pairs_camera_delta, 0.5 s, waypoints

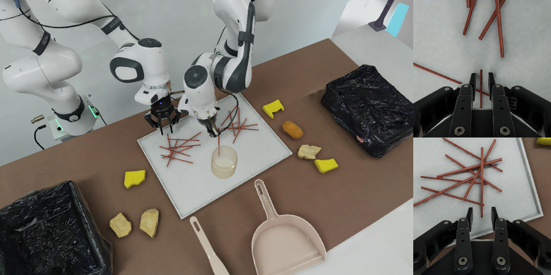R -152 -27 1087, 7 77 63, -97 19 -12, 33. L 19 -21 1110, 15 44 89, -47 -76 45, 21. Camera 961, 0 -52 -85

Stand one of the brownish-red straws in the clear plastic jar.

R: position x=-1 y=+1 z=+0 grip=-1 | L: position x=+0 y=+4 z=+7 rotation rx=+0.1 ry=-0.4 rz=-0.8 grip=-1
